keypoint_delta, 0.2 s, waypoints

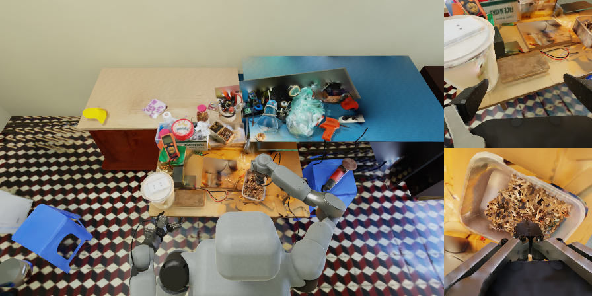R 194 1325 605, -2 100 7, 21 7 -97, 0. L -272 1242 392, 25 58 77, 96 -4 -28, 100. Camera 1421, -1 84 54, 100 1 0

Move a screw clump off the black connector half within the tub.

R499499501499501499499501499
